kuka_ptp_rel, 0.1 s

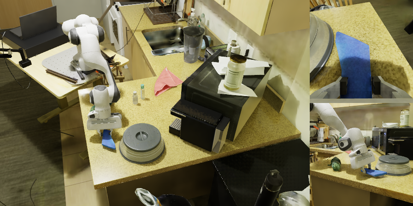R joints -27 62 -5 -81 -3 165 64, 672 -393 31, 30 -25 -92, -70 -71 -4, 38. Camera 1673 -1083 1240, -51 58 -64, 75 67 0

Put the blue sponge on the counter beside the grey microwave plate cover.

PTP_REL {A1 0.05, A2 0.35, A3 -0.11, A4 0.08, A5 -0.02, A6 0.50, A7 0.06}
GRIP(34.7)
